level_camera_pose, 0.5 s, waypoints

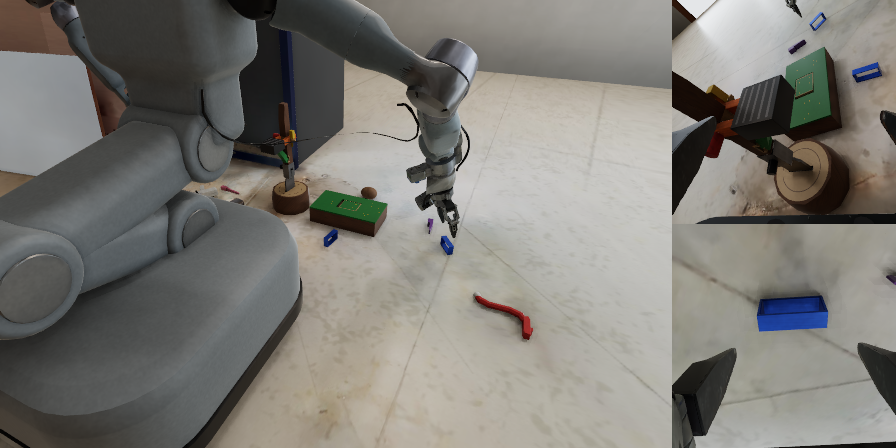R 341 677 989, 27 96 5, -17 0 99, 81. L -287 458 1151, 93 36 -5, -26 56 -78, 101. Camera 755, 0 56 83, 100 0 0
R585669497527596505483500599081 L428615538593536495474556422101

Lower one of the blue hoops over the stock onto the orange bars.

R587683497525597505482500598081
